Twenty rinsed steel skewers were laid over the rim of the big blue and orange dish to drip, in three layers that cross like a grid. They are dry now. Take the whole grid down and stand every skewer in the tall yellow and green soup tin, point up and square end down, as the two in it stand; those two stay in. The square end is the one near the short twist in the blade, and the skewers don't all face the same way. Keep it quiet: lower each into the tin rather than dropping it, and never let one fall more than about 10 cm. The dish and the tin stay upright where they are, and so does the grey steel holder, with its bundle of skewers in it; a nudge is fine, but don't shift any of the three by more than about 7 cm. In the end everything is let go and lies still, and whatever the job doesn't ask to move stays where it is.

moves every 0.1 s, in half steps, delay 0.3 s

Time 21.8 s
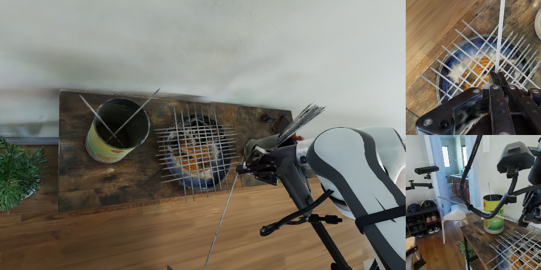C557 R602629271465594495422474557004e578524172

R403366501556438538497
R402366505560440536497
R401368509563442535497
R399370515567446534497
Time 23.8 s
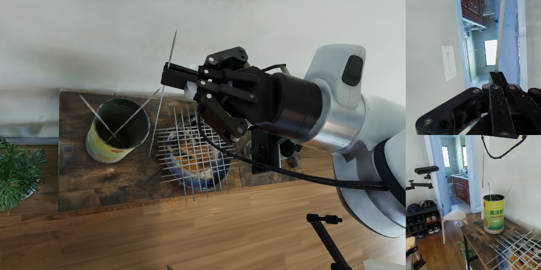C557 R522554283404522514483487402004e569519157

R495480544510504503497
R499478532509504501497
R499476528509504501497
R499476526507504502497
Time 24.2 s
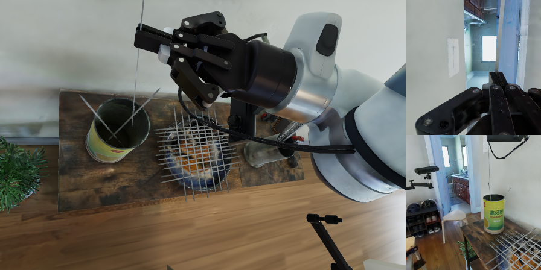C557 R514555293403518514486496401004e569521166

R498480524507504502497
R498484520505504502497
R496492514
R499498509
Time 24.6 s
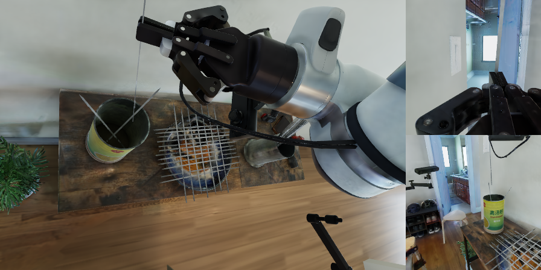C557 R514553294403518514485497401004e569521167

hold
hold
hold
hold
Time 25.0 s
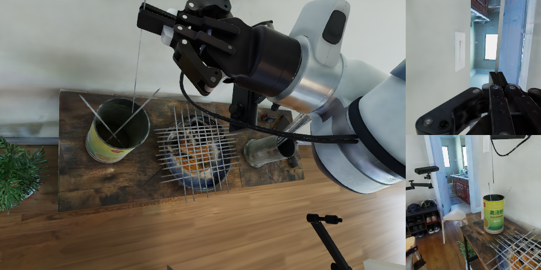C557 R513552296403517516484499401004e569522168

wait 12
R501508497
R503520497
R505552496
R509582495
R511616496
R514638497
R514648497
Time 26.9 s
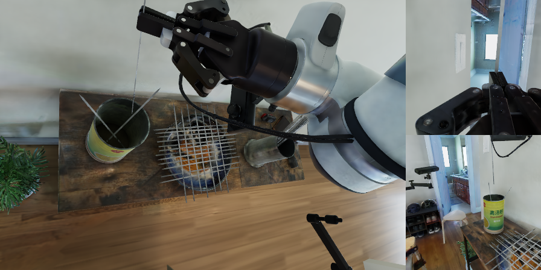C557 R514554296403517516484499401004e569522169

R515648499
R515646499
R515644499
R515642499
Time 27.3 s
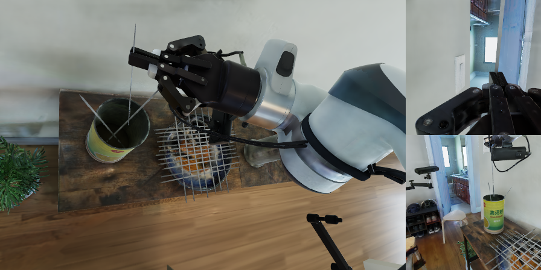C557 R516573296403517516484499401003e570523173

R515640499
R515630499
R513618500
R511598500
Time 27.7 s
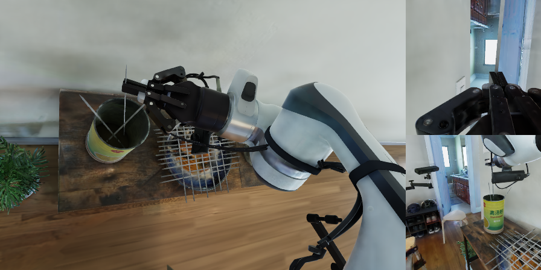C557 R518594295403517516484499401003e572526180

R506580500
R504558501
R503540501
R503524501
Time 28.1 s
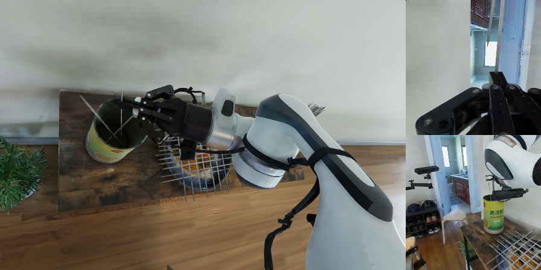C557 R520611295403517516484499401003e574530188

R503512501
R501508502
R501506502
R501506502
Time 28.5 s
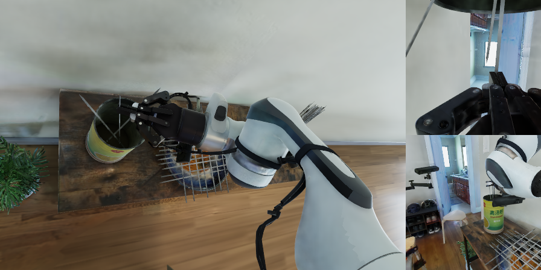C557 R520617295403516516484499401003e574532191

R501506502
R501506502
R501506502
R498506501
R498504501
R496502501
hold
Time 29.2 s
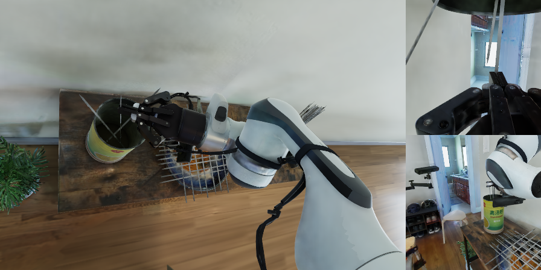C557 R520617295403516516483499401003e574532191

hold
hold
hold
hold
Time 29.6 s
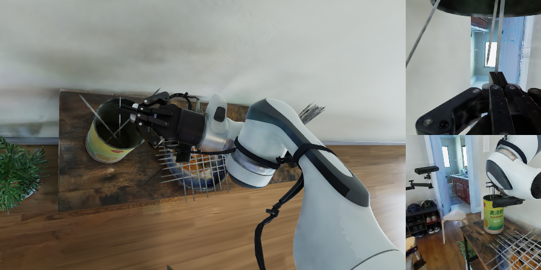C557 R520618295403516516483499401003e574533191

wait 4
R499500498500500500516
R499500498500500500516
R499500498500500500515
R499500498500500500512
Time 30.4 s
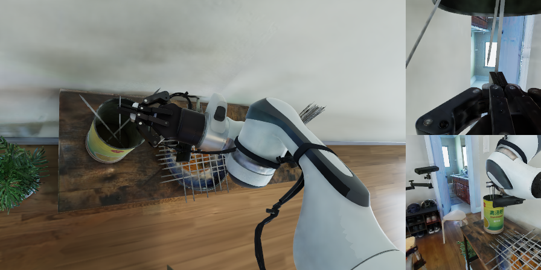C557 R520617295403516516483499401004e574533191

hold
hold
hold
hold
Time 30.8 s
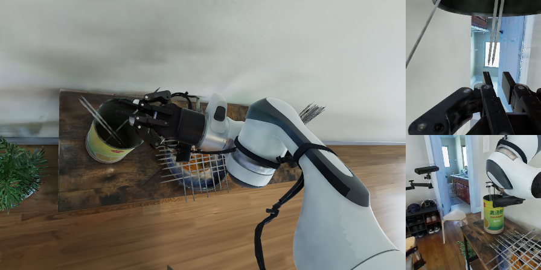C557 R520617295403516516483499401019e574533191

hold
hold
hold
hold
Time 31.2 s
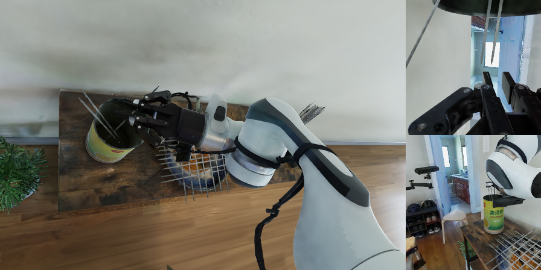C557 R520617295403516516483499401019e574533191

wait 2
R509500490
R521498480
R549500453501500491500
R578500426502498482500
R601504409503494461500
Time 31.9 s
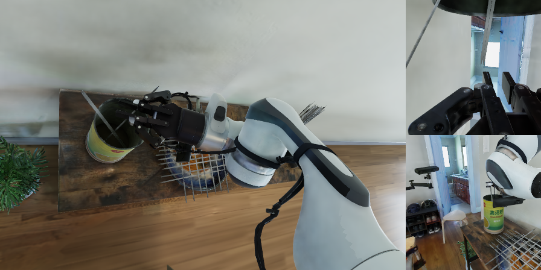C557 R520618295403516516483499401019e574533191

R611506401505492443500
R614514409508492432500
R610524416507492425500
R606540427503490425500
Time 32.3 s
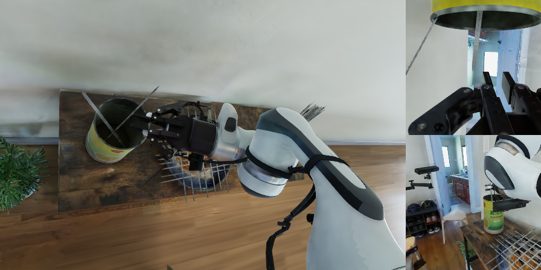C557 R531621289405526516484502401019e575530186

R605554437501490425500
R602568451499488426500
R599580463497488425500
R592588474497486425500
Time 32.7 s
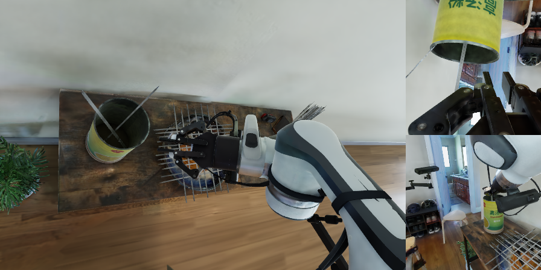C557 R546625280417554514490511401019e574524174

R587592482495486425500
R578598492495484425500
R572604500493484426500
R560614508492484429500
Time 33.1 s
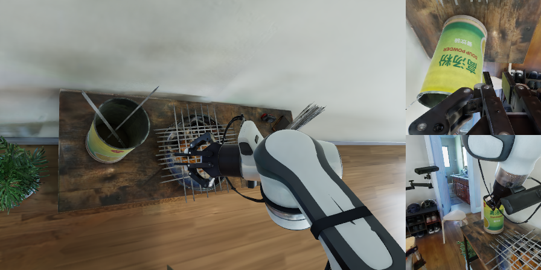C557 R563639275446584509504513401019e572523171

R552620515491484433500
R535618520493490450500
R523612522496494465500
R516586520497500480500
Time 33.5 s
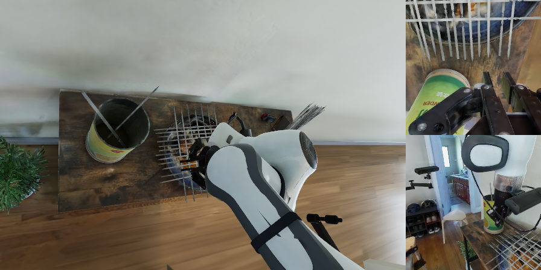C557 R573651274476597504516508402019e571524174

R515562518498502488500
R515536518499504492500
R513520519500504494500
R512512515500504494500
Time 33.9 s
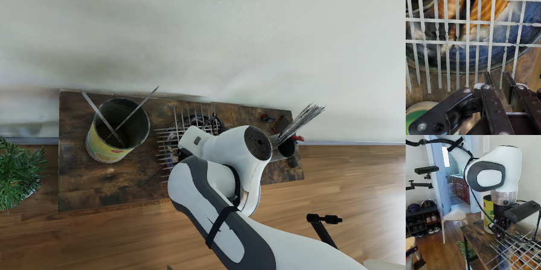C557 R575669275497600500524501403019e569529185

R511508513500504494500
R510506511500502494500
R510504511501502496500
R510502511
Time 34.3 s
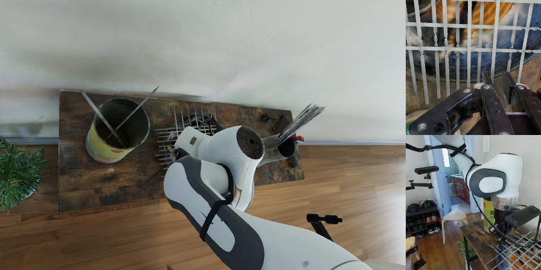C557 R575673276498600500524500403019e569531189

R510502511
R510502511
R508502510
R505502507
R503502503
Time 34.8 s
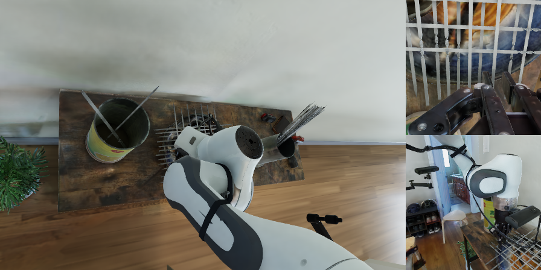C557 R576674276498600500524500403019e569531189

hold
hold
hold
hold
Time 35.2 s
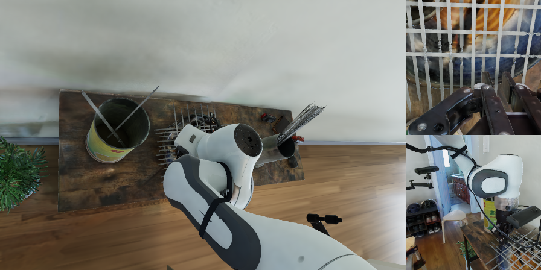C557 R576674277500600500523500403019e569532190

R500504500
R501510502
R502516499
R502520499
R501518497
R501514497
R502508499
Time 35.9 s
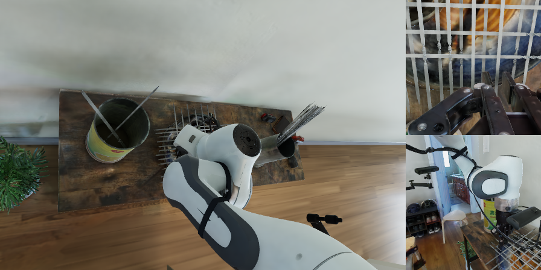C557 R577675277500600500523500403019e569532191

R500504500
hold
hold
hold
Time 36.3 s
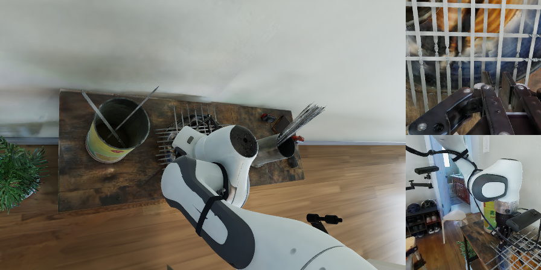C557 R577677277500600499523500403019e570533192

R500500500500500500481
R500500500500500500481
R500500500500500500483
R500500500500500500493
R500500500
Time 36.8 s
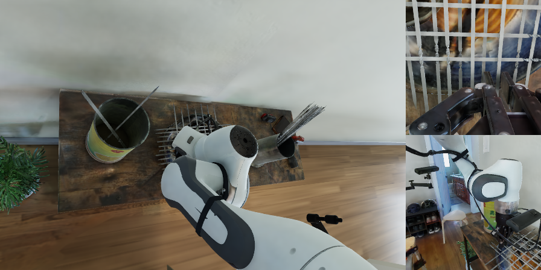C557 R577677277500600500523500403012e570533192

R500500500
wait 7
R501490496
R504480492
R505450483
R507418476
R500372470502502512497
R492336465502506523497
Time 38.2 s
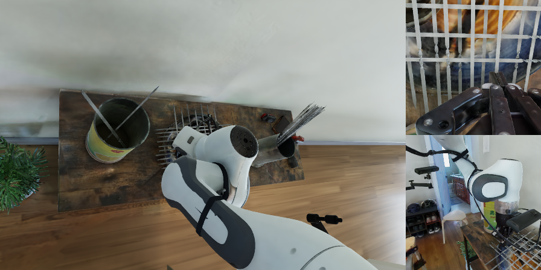C557 R577677277500600500523500403003e570533192

R478310468503510537497
R464300470505510549497
R451300481507510555497
R441306495508508559497
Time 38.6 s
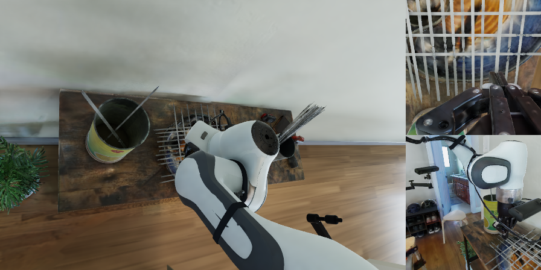C557 R578662278496600501519502402003e570528183

R432312507506508559497
R428318517507508561497
R424322525505506562497
R421324530505506562497
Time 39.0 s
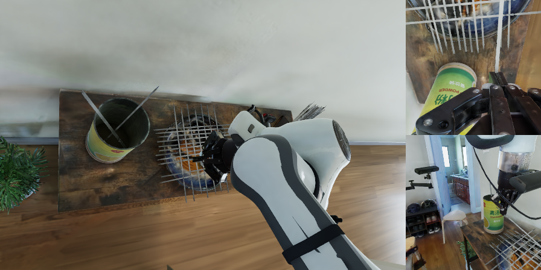C557 R574634277473596505509508401003e571522168

R419324535505506562497
R417324540505506562497
R411324542503506563497
R408326545501506561497
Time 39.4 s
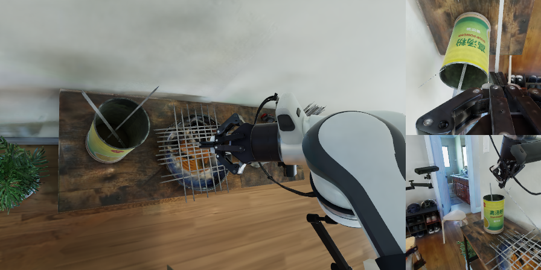C557 R566612280451587509501510401003e571520163

R403330549499506562497
R400334552499506562497
R394342554497504563497
R386346555497502563497
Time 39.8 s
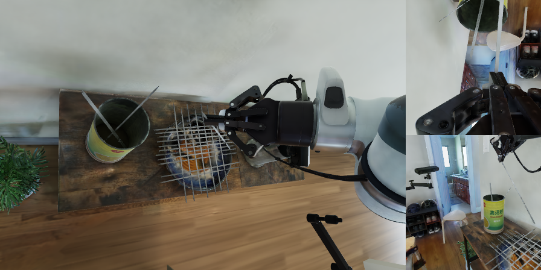C557 R552585286427567514491511401003e572521163

R372360552495500559497
R360372548497500556497
R363410534498498543497
R374444521499498532497
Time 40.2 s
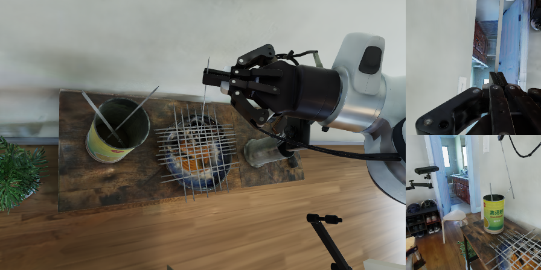C557 R538563294411543517484505402003e572521166

R407474512501500521497
R434488504501500515497
R464490500502502512497
R480488498503502509497
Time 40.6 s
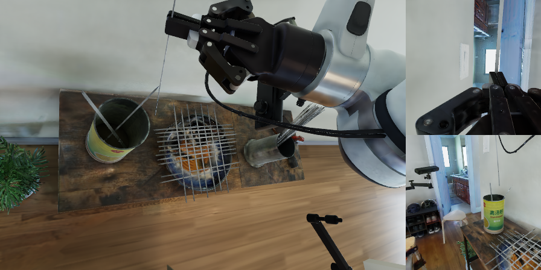C557 R519552298405527516484500401003e570522170

R489484498503502509497
R490482497505502509497
R490482497505502509497
R490482497505502509497
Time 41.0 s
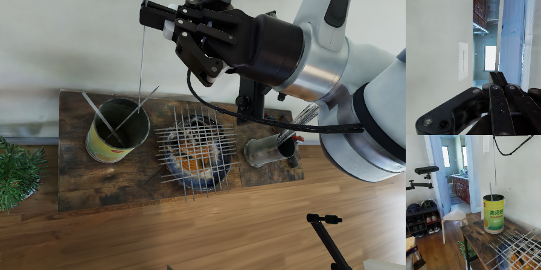C557 R514553299404525515484498401003e569522171

R490486495505500507497
R494492494
R498496494
R502498495
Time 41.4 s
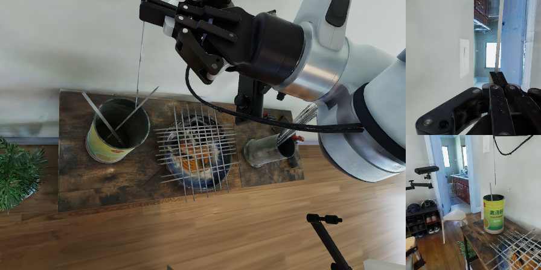C557 R513552299404522516483498401003e569522171

R502498495
R503498497
hold
hold
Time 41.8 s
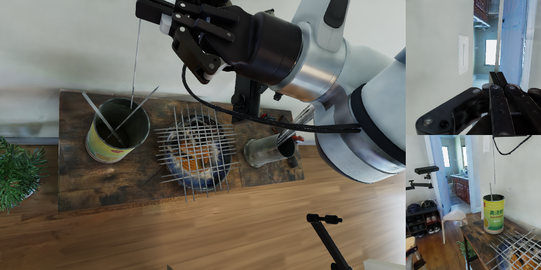C557 R513551299404521516483499401003e569522170

hold
hold
R500512500
R502522499
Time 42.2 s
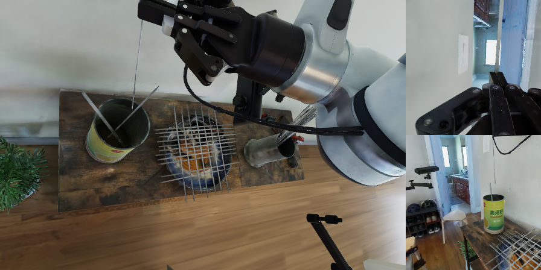C557 R513551299404521516483500401003e569522170

R504554501
R509580501
R511610502
R512630504
R513640506
R513644508
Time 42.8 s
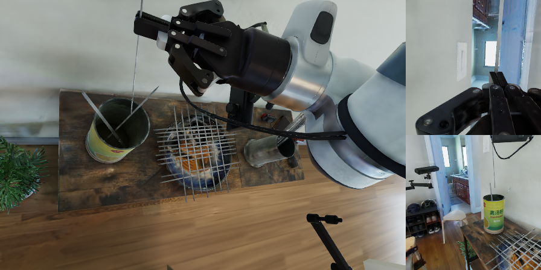C557 R514558297404521516484500401003e569522170

R516644509
R516642509
R516638509
R516636509
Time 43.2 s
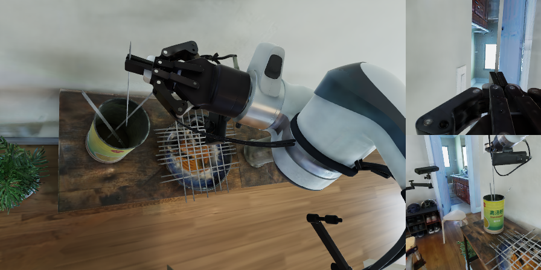C557 R516579297404522516483500401003e570524174

R517624511
R515612512
R514590514
R511574513
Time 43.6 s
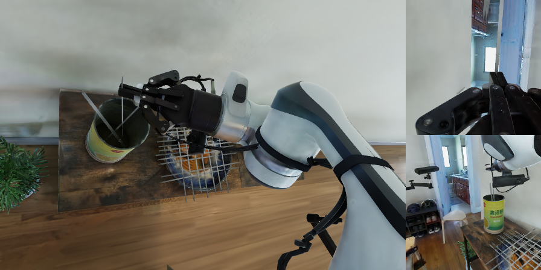C557 R517601296404522516483500401003e570527182

R509550514
R507534514
R507516514
R505506515
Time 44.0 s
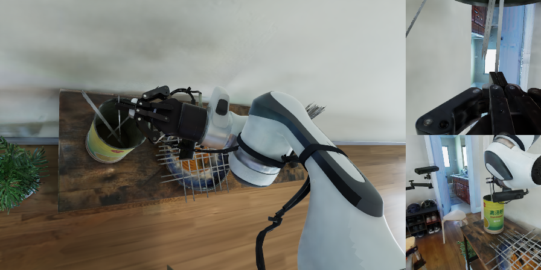C557 R519615296404522516484499401003e571531189

R505500515
R505500515
R503500514
R500500513
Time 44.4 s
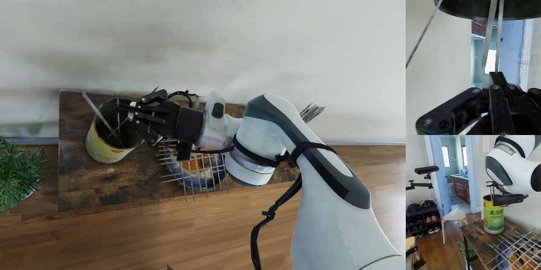C557 R519618296404522516483500401003e572532190

R498500507
R497500503
hold
R497498499
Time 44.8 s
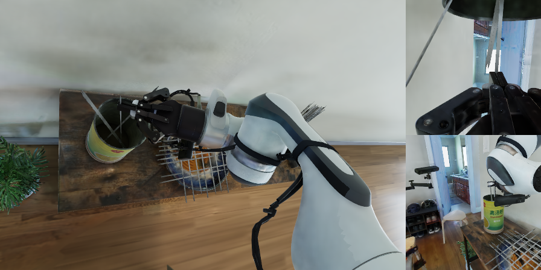C557 R520618297404521517483500401003e572533191

R499496496
R501496496
R501496496
R501498497
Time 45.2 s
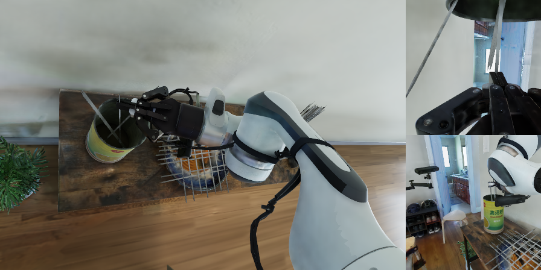C557 R520619298404521516483500401003e572533192

hold
hold
hold
R499498498500500500516
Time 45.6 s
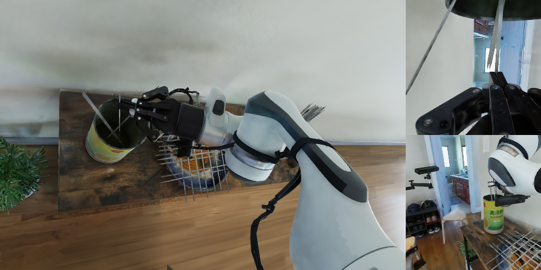C557 R520618298403521516483500401003e572533192

R499498498500500500516
R501500497500500500515
R501500497500500500506
hold
hold
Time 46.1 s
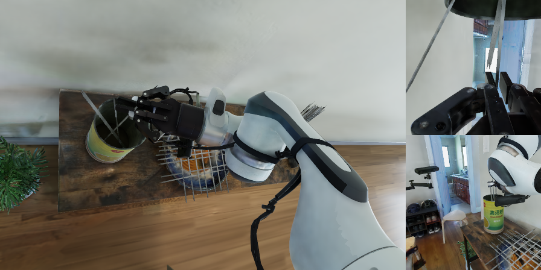C557 R520618298403520516484500401016e572533192

hold
hold
hold
hold
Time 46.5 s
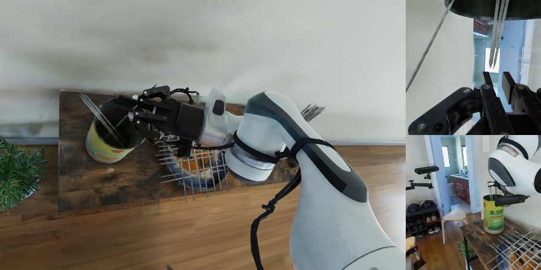C557 R520618298403520516484500401019e572533192

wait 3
R512498492
R522498484
R556500465501500491500
R583502447502500482500
R603510436503496461500
R609514432506494445500
R607526437506492432500
R601536445506492426500
